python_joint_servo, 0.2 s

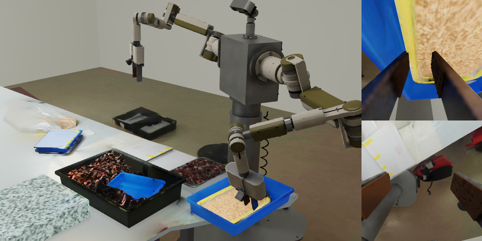R joints 22 37 -106 -73 -103 -125, 436 -378 341, 2 0 -100, -2 -100 0, 84. L joints 22 5 -113 -100 83 -47, 242 508 56, -34 -22 -91, 38 -92 7, 30. Camera 940 1678 870, -32 -88 -34, -94 34 0
right.servo_j([0.384, 0.638, -1.850, -1.276, -1.789, -2.178])
right.gripper.move(0.084)
left.servo_j([0.385, 0.091, -1.977, -1.750, 1.444, -0.820])
left.gripper.move(0.030)

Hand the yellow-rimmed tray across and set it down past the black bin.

left.servo_j([0.403, 0.088, -1.965, -1.746, 1.434, -0.811])
